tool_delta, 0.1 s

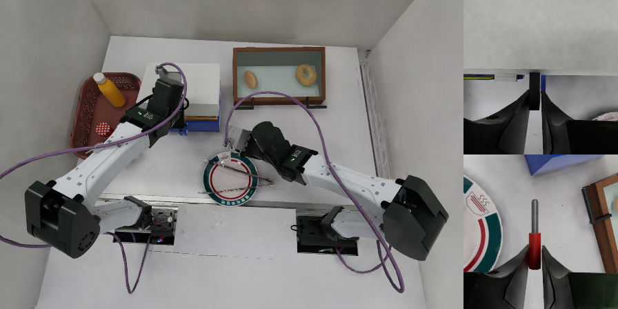R 63 725 286, -54 64 54, 34 -42 84, 14. L -165 686 355, 1 75 66, 100 0 -2, 10. Camera 839, 1 95 31, 100 -2 0

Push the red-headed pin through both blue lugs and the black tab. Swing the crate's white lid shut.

R541511529501515484493 L472503526500496499493
